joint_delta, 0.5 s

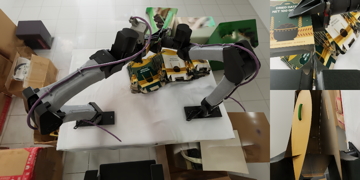R joints 26 99 54 36 -40 97, 348 15 220, 39 91 -13, -26 -3 -96, 46. L joints -50 64 60 -20 -9 -15, 243 44 266, 69 -59 -41, -58 -80 16, 0. Camera -176 132 776, 41 -7 -91, -8 -100 4

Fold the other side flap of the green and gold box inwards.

R500500500500500500494 L532504475515506505500
